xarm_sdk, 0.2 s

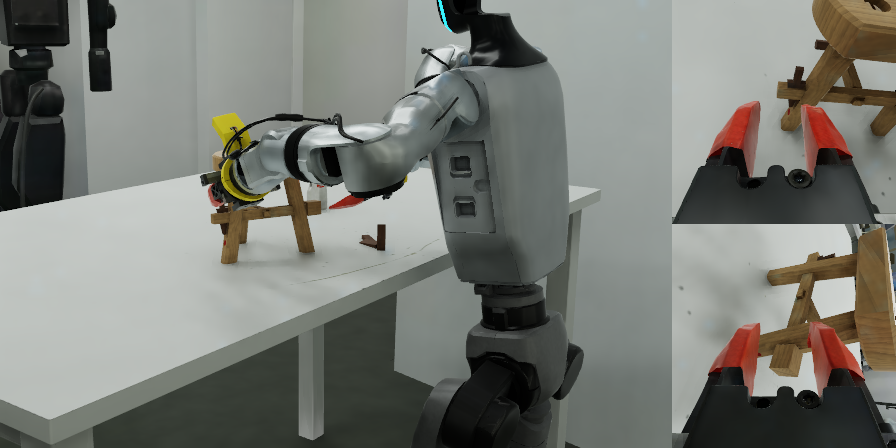R 222 54 96, 53 76 -39, 58 1 81, 32. L 284 215 111, 81 -42 -42, -40 -91 15, 27. Camera -548 1095 352, 57 -79 -23, -81 -59 1
right.set_servo_cartesian([221.6, 53.5, 95.9, 115.6, -25.9, 133.4])
right.set_gripper_position(311)
left.set_servo_cartesian([284.2, 214.7, 110.5, 160.5, -63.8, -6.0])
left.set_gripper_position(260)

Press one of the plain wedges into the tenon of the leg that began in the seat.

right.set_servo_cartesian([202.8, 5.7, 111.2, 109.8, -16.7, 147.5])
right.set_gripper_position(326)
left.set_servo_cartesian([256.5, 187.0, 108.5, 173.0, -60.5, -27.9])
left.set_gripper_position(265)
